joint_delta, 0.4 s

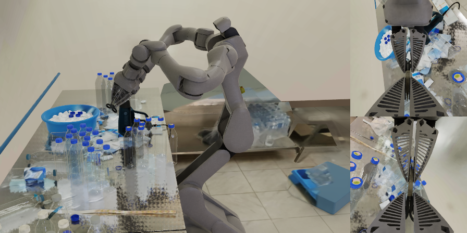R joints 29 -74 -115 -143 42 -25 -2, 379 21 266, 55 67 -50, 78 -20 60, 18. L joints 5 69 53 -142 -10 46 -62, 372 64 297, 43 -44 -79, -79 24 -56, 9. Base. Camera 218 1819 845, -7 -94 -34, -100 8 0

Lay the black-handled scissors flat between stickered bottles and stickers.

R502488500492499499508530 L499499500501498496499491 B500500500
